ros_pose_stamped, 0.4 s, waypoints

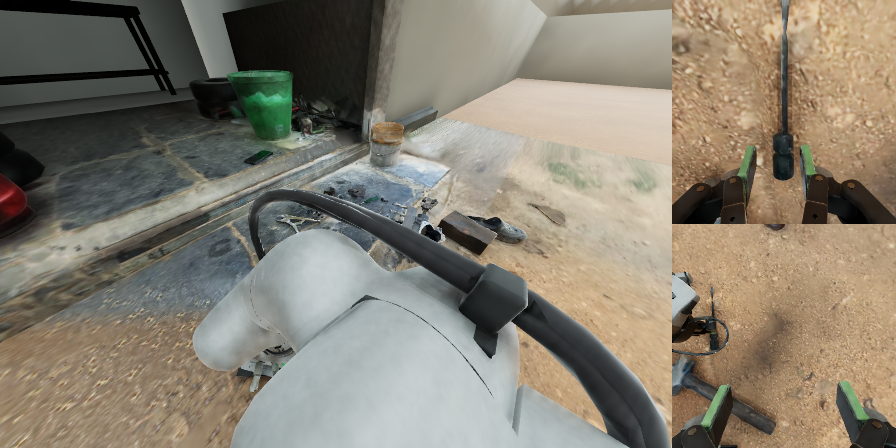R 302 -493 403, 46 0 -89, 1 -100 0, 91. L 402 -265 62, 3 -2 -100, 11 -99 2, 43. Camera 151 81 714, 0 73 -69, 100 0 0
right_pose: {position: {x: 0.3016, y: -0.4930, z: 0.4029}, orientation: {x: -0.971, y: -0.007, z: -0.238, w: 0.000}}
right_gripper: {position: 0.0905}
left_pose: {position: {x: 0.4023, y: -0.2653, z: 0.0624}, orientation: {x: 0.998, y: 0.054, z: 0.016, w: 0.010}}
left_gripper: {position: 0.0432}

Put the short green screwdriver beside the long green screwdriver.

right_pose: {position: {x: 0.3016, y: -0.4930, z: 0.4029}, orientation: {x: -0.971, y: -0.008, z: -0.237, w: 0.000}}
left_pose: {position: {x: 0.4482, y: -0.0961, z: 0.1599}, orientation: {x: 0.997, y: 0.078, z: 0.006, w: -0.005}}
left_gripper: {position: 0.0543}
